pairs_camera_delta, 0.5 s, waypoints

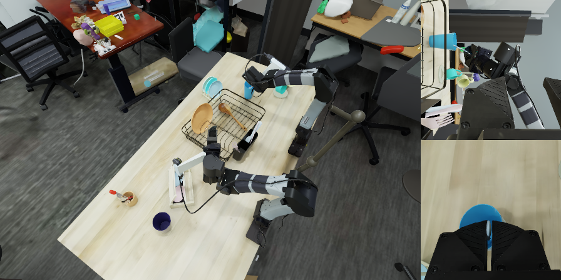R 270 -340 1294, 14 -39 91, 84 53 10, 4. L 11 -31 935, 5 -83 55, -1 -55 -83, 46. Camera 1060, 0 -55 -84

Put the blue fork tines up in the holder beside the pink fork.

R: position x=-17 y=-56 z=-105 rotation rx=-1.5 ry=-7.8 rz=+0.6 grip=-4 | L: position x=+0 y=+0 z=+0 rotation rx=+0.0 ry=-0.1 rz=+0.1 grip=+1
